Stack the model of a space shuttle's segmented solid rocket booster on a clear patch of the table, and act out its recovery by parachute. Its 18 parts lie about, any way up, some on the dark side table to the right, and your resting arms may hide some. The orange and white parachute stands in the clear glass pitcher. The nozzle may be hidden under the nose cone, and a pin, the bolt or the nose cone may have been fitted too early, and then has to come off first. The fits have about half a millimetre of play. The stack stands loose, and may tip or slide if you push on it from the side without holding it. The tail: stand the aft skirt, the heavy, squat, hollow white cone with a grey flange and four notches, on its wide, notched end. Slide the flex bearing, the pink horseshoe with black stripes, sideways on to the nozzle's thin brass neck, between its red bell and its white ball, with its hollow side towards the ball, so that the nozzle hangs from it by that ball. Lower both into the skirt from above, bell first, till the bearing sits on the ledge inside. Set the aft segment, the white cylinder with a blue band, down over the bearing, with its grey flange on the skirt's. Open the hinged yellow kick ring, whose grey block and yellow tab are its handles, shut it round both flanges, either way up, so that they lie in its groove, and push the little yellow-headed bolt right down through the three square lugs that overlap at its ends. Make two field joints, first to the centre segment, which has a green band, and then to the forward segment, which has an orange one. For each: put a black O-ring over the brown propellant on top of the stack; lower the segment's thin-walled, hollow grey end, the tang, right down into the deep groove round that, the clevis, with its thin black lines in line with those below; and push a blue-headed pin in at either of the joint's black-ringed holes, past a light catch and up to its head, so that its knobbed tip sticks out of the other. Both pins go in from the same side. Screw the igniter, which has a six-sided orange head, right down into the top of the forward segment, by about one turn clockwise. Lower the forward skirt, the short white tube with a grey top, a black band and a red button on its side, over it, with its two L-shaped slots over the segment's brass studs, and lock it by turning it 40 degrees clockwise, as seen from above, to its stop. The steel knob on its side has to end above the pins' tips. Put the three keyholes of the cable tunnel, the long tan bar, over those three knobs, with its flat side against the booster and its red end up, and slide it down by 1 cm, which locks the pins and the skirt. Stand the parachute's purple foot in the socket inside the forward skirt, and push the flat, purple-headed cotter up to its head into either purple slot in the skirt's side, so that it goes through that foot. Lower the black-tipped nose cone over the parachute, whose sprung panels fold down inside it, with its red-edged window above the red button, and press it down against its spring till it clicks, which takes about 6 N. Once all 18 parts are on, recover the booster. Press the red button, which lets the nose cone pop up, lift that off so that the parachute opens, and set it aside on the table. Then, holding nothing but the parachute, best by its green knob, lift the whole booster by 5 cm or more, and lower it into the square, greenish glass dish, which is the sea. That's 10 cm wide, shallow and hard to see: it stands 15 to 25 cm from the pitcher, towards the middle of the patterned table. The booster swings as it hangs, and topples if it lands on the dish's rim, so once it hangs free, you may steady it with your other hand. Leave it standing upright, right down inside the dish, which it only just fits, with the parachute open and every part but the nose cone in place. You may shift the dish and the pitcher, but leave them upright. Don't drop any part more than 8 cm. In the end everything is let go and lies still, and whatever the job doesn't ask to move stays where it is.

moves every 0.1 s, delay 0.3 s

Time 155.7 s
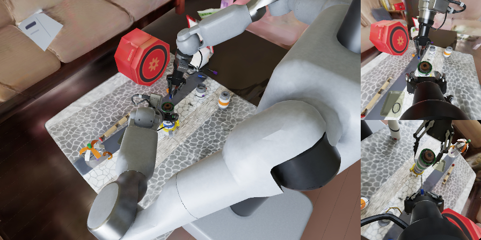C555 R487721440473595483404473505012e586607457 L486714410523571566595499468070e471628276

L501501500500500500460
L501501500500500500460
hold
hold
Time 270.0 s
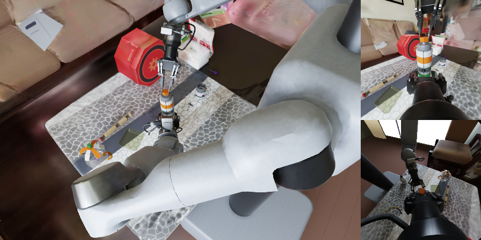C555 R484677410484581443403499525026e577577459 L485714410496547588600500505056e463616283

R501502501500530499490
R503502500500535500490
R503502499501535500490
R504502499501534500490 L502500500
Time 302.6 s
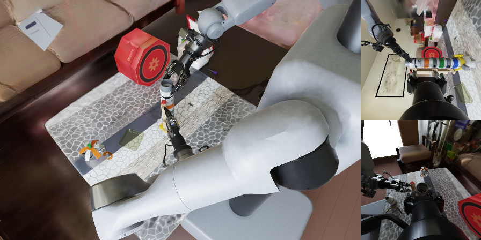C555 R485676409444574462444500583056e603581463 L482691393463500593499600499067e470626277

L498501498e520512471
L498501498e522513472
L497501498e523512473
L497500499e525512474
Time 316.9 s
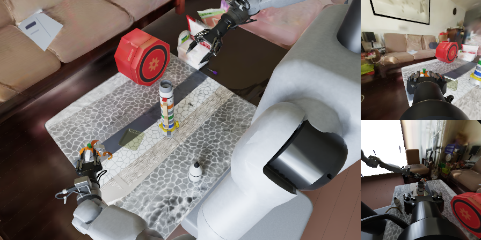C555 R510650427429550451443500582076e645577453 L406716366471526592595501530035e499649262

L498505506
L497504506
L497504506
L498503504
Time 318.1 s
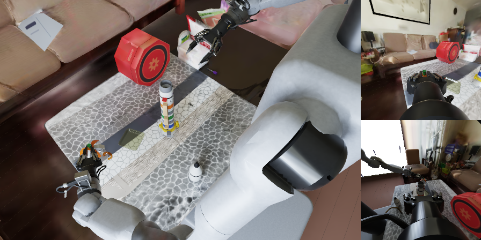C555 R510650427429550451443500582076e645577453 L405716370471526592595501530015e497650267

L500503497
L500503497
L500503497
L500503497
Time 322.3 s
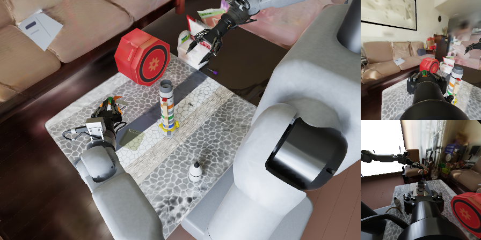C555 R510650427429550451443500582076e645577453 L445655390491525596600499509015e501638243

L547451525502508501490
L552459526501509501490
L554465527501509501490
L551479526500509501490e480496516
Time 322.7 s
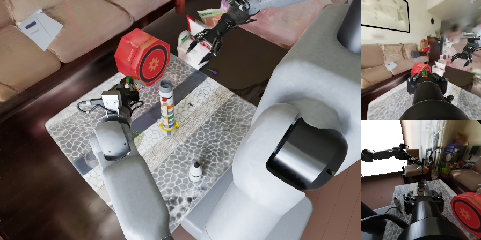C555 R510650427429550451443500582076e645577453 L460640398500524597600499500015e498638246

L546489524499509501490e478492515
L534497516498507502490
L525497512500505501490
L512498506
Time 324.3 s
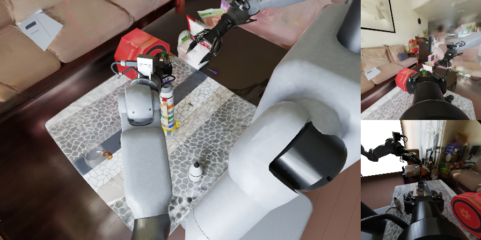C555 R510650427429550451443500582076e645577453 L485632411515525596599501484015e489636253

L500513499
L501506500
L500506500
L500508500e496494498
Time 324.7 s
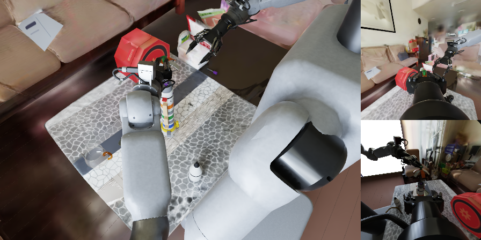C555 R510650427429550451443500582076e645577453 L486637411515526595599501484015e488634252

L501510499499501500490e495493497
L500509499
L500505500
L501503500
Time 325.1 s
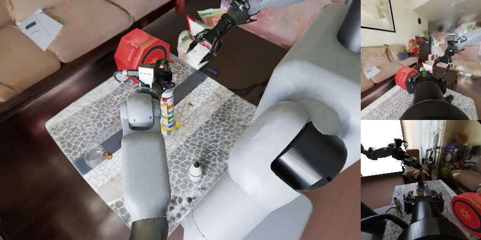C555 R510650427429550451443500582076e645577453 L485639411516526595599501484015e487633251

hold
hold
hold
L502502500
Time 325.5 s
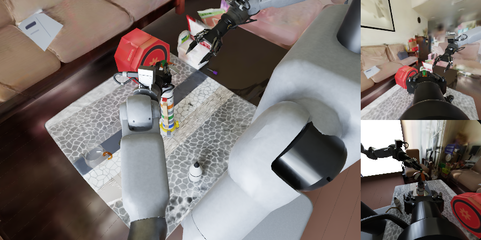C555 R510650427429550451443500582076e645577453 L485641411516526595599501483015e487632251

L502503500
L501505500
L501506500
L501507500
L501507500
L500508500e498497498
L500508500e498497498
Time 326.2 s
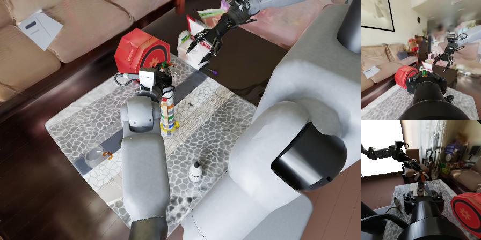C555 R510650427429550451443500582076e645577453 L486643411516526595599501483015e487632251

L499507499
L500508499
L500507499
L500506499
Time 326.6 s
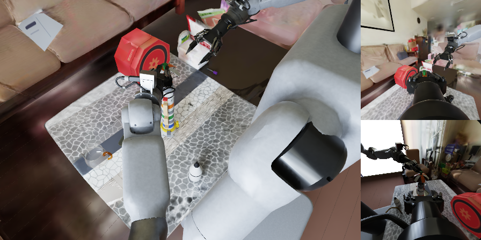C555 R510650427429550451443500582076e645577453 L486645411516526595599501483015e487632250

L501503500
L501502500
L501502500
L501502500
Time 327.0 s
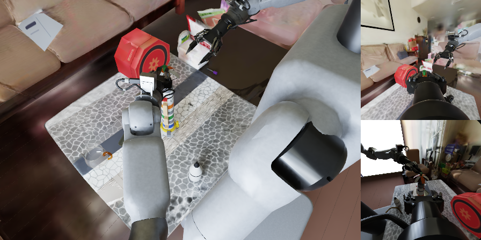C555 R510650427429550451443500582076e645577453 L486646411516526595599501483015e487632250

L501502500
L501502500
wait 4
L500500500
hold
hold
hold
R508511507501501503460
R515522513502502505460 L500499500
R528540523503504506465 L500499500500500500520
R533546528503504509484 L500499500500500500520
R538553532503506508494 L497495484501500500517
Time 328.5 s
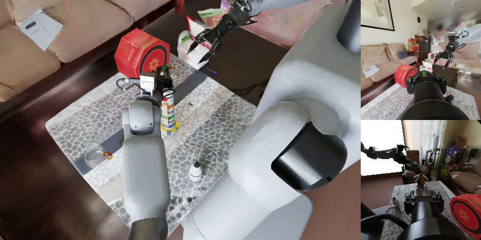C555 R512654429426548452444496583047e647578452 L486646411516526595599501483015e487632250

R538553533504506507500 L494490469501500500505
R536552534503508506500 L490501460492497496540
R534552535502510505500 L491512458483495492540
R534553536500513502500 L493527469487495495536
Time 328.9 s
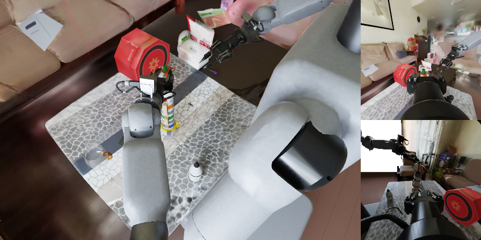C555 R525672441417538460451483586031e649581451 L486647405517527595598499483033e488628246

R533553538499515500500 L494537481495497500518
R529550540498519499500 L498552492502500502507
R530552547497524499500e518545482 L499559498507501505500
R535559553494530496500e513540484 L501557500508501504500
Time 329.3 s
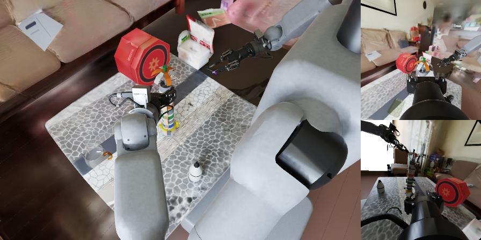C555 R537691455410534474466480592031e646587452 L484658392514542590599489489078e490620237

R536561557492534494500e506534488 L501550499506501504500
R531555548492531493500 L498534500505500503500
R521545545492530494500 L499523500504500502500
R520545543492529494500 L498509501
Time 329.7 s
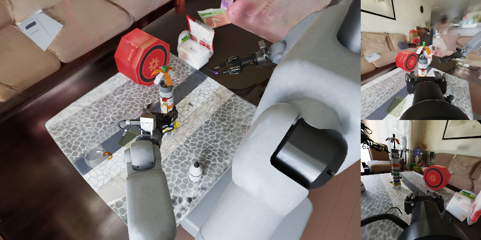C555 R547711474407537507503488599031e649600448 L484680392514534593599498486079e495626238

R521546543492529494500 L498501501
R518539539493526495500 L498496502
R516533533494522495500e495524492 L498496502
R511523524496515497500e497519492 L498496501
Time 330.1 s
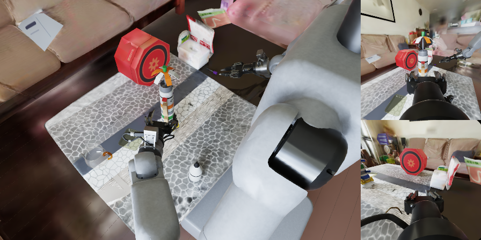C555 R556731495424548544549497587031e647611445 L484686392514532594599500486079e497630239

R508516516497511498500 L498495501
R506509509499506498500 L498495501
R500502502 L498495501
L498496501
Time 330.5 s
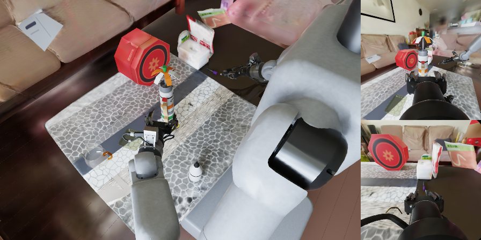C555 R560740504436554555565499576031e645617444 L484686392514532594599500486079e497630239

L498496501
L498496501
L499496501
L498497501
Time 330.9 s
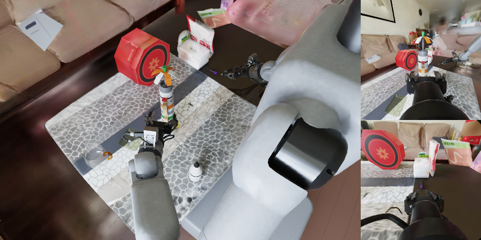C555 R561740505438555556566499575031e644618443 L484686392514532594599500486079e497630239

L498497501
L498497501
L498497501
L498497501
L498497501
L498497501
L498498501
L498498501
L498498501
L499498501
L499498501
L499498501
L498498501
L498498501
L499499500
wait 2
R493506509
R488511515
R489509517
R494508515
R494508512
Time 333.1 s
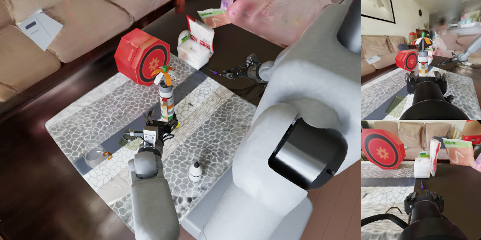C555 R556743507437554555566499575031e642621443 L484685392513531594599500486079e497630239

R495507510
R499504507
R499503506
R498504505
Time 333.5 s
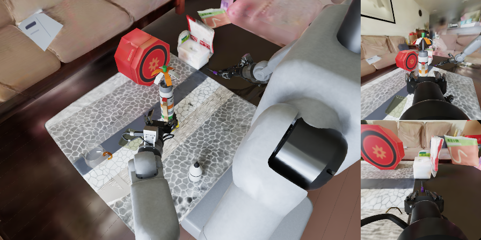C555 R553745510437554555566499575031e638625443 L484685392513531594599500486079e497630239

R497504506
R498504506
R497504506
R498503504
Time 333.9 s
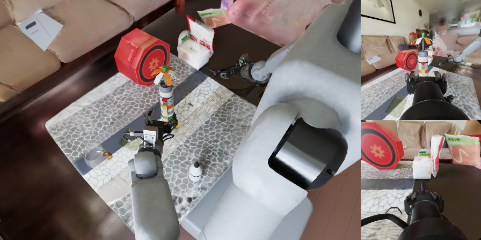C555 R552747512437554556566499575031e636627442 L484685392513531594599500486079e497630239

R501502503
R503501502
R502500501499500500469
R501500501499500500469
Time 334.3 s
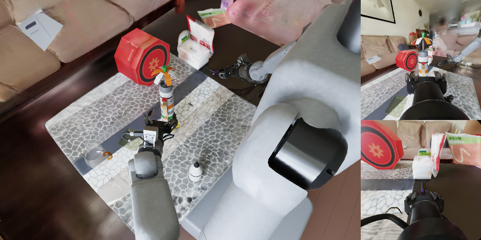C555 R550748513437554556566499575031e634629442 L484685392513531594599500486079e497630239

R502500502500500500480
R502500502500500500491
R502500502500500500491
R502500501500500500491
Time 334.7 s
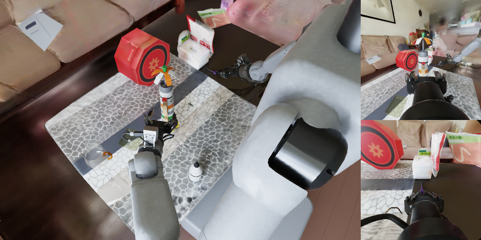C555 R550748513437555555566500575010e634629442 L484685392513531594599500486079e497630239

R502500502
R502500502
R502500501
R501499501
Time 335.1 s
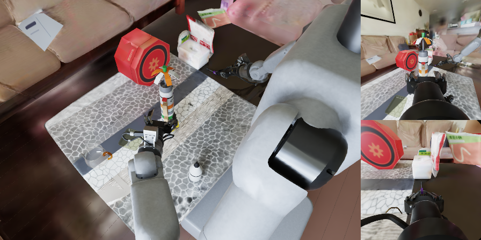C555 R551748513437555555565500576010e634629442 L484685392513531594599500486079e497630239

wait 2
R502500502
R502500502
R502485501 L501505516
R501471501 L502511533
R493465483494498504491 L505511537501501499500
R482467462487496508491 L506511532
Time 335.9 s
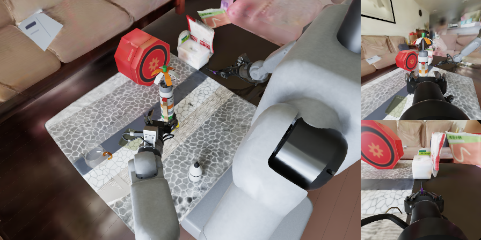C555 R551744514437555555566499575010e637625443 L483686396513531594599501486079e497634243

R479470446482495509491 L506512528
R478470442481494510491 L507511527
R477469441481494511491 L504507516
R479470442480494510491 L503503505
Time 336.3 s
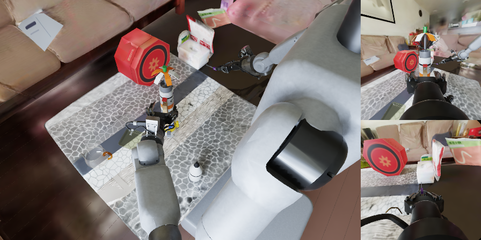C555 R547732503431557544563516576010e643615446 L485690407514530594599500486079e497641251

R480470442480494510491 L502503501499500500460
R480469444481495510491 L502503502499500500460
R480470443481495510491 L504502502500501500460
R480469443481494510491 L503502501500501500460
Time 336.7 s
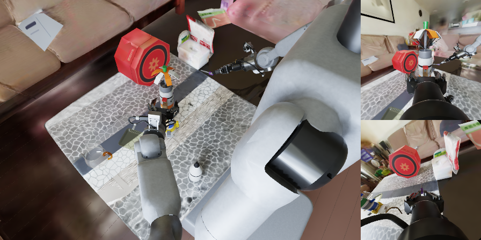C555 R538719480420555522552547572010e649606446 L485691411513530594599500486070e497644255

R481470444480494510491 L503502501500500500460
R481469444480494510491 L502502501500500500460
R481469444481495510491 L503502501
R481469445481495510491 L503502500
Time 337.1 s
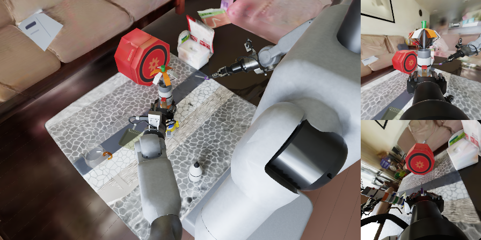C555 R528705454410544498536575556010e652602446 L485691411513530595599500486056e497644255

R480470443480494510491 L503502500
R480470444480494510491 L503502501
R480469444480495510491 L503502501
R481469445481495510491 L503502500
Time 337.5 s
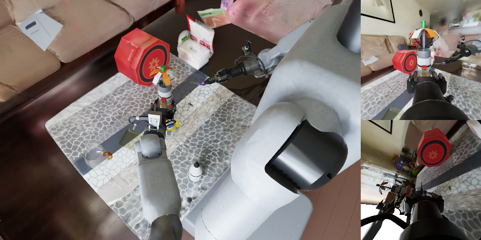C555 R521693434406530482522590538010e651603446 L485691411513530595599500486056e497644255

R483473450483495509491 L503502500
R486478457485496507491 L503502500
R491485470489497505491 L503502501
R495490478492498504491 L503502501
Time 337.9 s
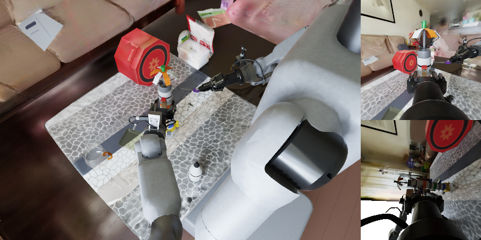C555 R513680413405510470507599513010e649610445 L485691411513530595599500486056e497644255

R498496490496499501491 L502502500
R501501496 L502502500
L502502500
L502502500
